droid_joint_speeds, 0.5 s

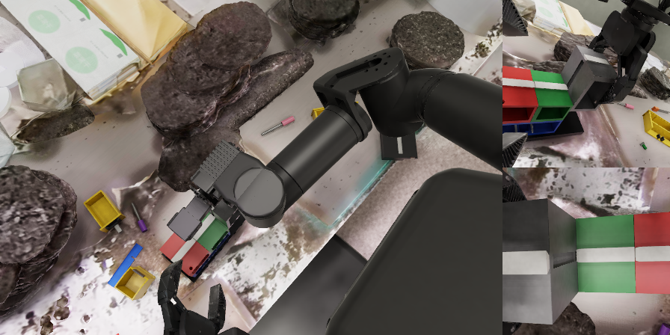R joints -51 -20 90 -104 42 82 88, 357 -47 123, 1 -9 -100, 100 8 0, 88. L joints -72 68 -139 -128 3 14 35, 286 110 166, 60 -64 -48, -71 -15 -69, 108. Camera 178 68 946, 22 -23 -95, -72 -69 0

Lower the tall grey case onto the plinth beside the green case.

[0.13, 0.03, -0.08, 0.14, -0.03, -0.12, -0.15, 0.25, 0.00, 0.00, 0.00, 0.00, 0.00, 0.00, 0.00, 0.00]
